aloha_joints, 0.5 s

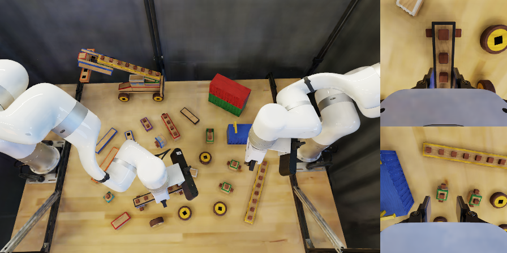R joints 181 34 -166 21 9 54 -157, -73 -269 156, 0 0 -100, -97 26 0, 40. L joints 4 24 -24 63 13 41 -46, -164 56 55, -1 3 -100, -95 -32 0, 31. Camera -350 -63 988, 44 0 -90, -4 -100 -2
[0.072, 0.422, -0.424, 1.093, 0.225, 0.722, -0.807, 0.35, 3.166, 0.591, -2.904, 0.359, 0.149, 0.940, -2.740, 0.45]

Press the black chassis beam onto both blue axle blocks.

[0.068, 0.439, -0.415, 1.090, 0.234, 0.703, -0.812, 0.22, 3.166, 0.591, -2.904, 0.359, 0.149, 0.940, -2.739, 0.45]
